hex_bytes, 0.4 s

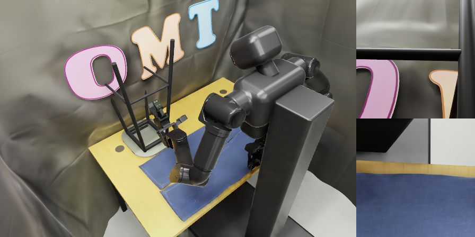R 323 1180 907, -31 92 -25, -61 0 79, 10. L -188 824 1070, -42 -71 56, -44 70 56, 69. Camera 1208, -4 66 75, 100 7 0

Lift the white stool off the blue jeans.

8037F9802800800800FFF7AF8596D88047FD8015A4
